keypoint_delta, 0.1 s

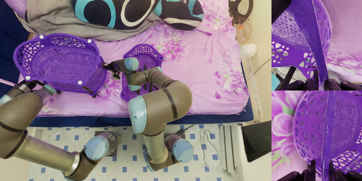R -236 931 429, -68 69 24, -71 -71 2, 23. L -689 922 393, 12 54 83, -94 34 -8, 10. Camera 1056, -1 96 27, 100 2 0

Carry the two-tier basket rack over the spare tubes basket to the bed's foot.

R501469500484483502516515501 L500468500507497500489503499
